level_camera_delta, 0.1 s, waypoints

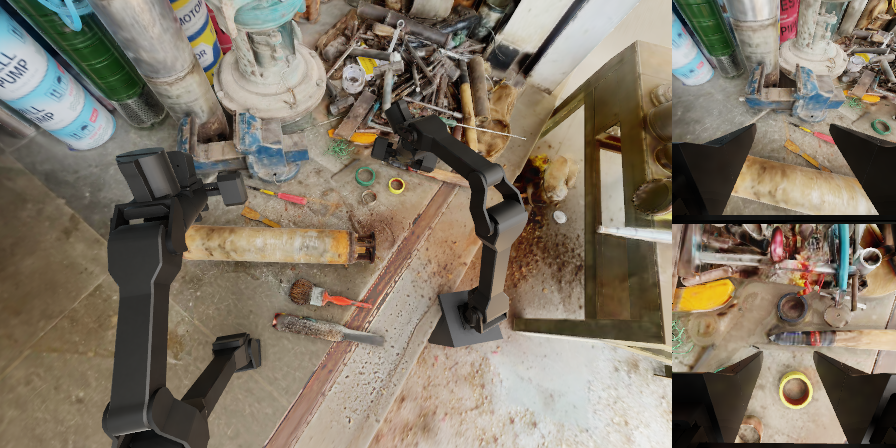R 221 703 488, 10 93 34, 96 0 -28, 59. L -261 487 281, -12 64 76, 99 -1 16, 86. Camera 766, 2 93 36, 100 -3 0

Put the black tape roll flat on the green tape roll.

R513492536501513500502 L500500500500500500500
